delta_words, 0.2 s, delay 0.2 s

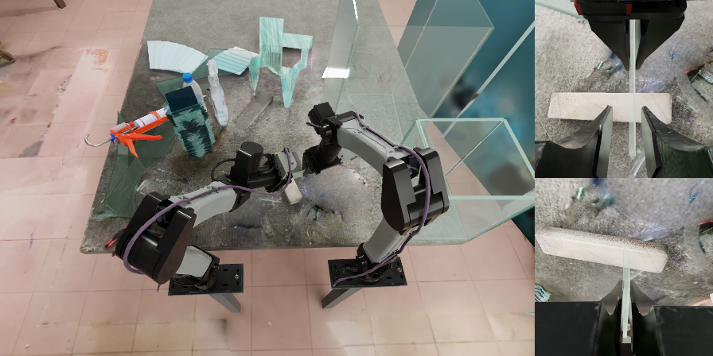R 106 768 466, -11 98 14, 37 17 -91, 5. L 44 761 446, 79 44 42, 38 19 -91, 29. Camera 868, -2 87 50, 100 2 0

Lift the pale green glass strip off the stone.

R left 2 up 2 away 2 tipleft 1 close 5 L near 4 cw 1 open 4
